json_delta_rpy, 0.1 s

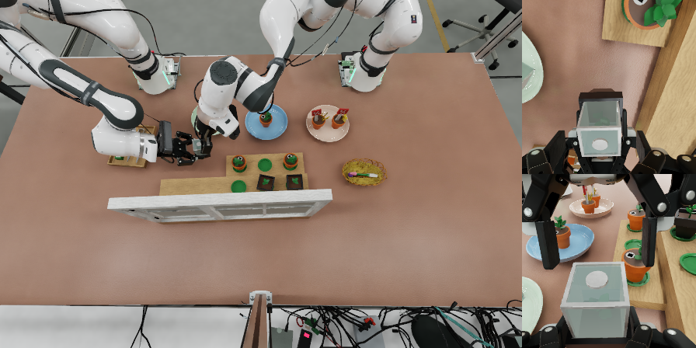R 431 -232 117, -16 82 -55, 98 19 0, 61. L 429 -212 178, 9 -39 -92, 98 18 2, 78. Camera 823 26 935, -33 -2 -94, 0 100 -2

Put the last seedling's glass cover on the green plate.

{"right": {"grip": 0.52}, "left": {"position": {"x": 0.2, "y": -0.9, "z": -2.2}, "rotation": {"roll": 0.0, "pitch": 0.1, "yaw": 0.0}}}
